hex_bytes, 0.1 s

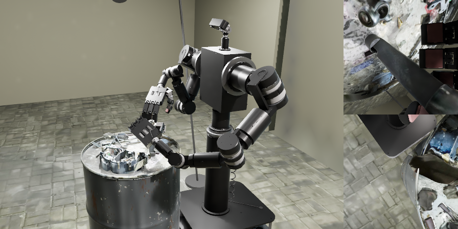R -61 720 1970, 60 61 -52, -79 55 -27, 117, tips -37 85 167, 66 209 226, 66 236 200, 62 256 169. L -115 705 1668, 29 -34 89, 85 -33 -41, 28, tips -25 -98 154, -25 -145 160, -39 -142 118, -40 -161 93. Camera 872, 0 34 94, 100 0 0

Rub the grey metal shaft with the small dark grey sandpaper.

8008008008008008000008008008008008008008008008008008008007FC7F781981B7CB7F4C77800800800800800800800800800800800800
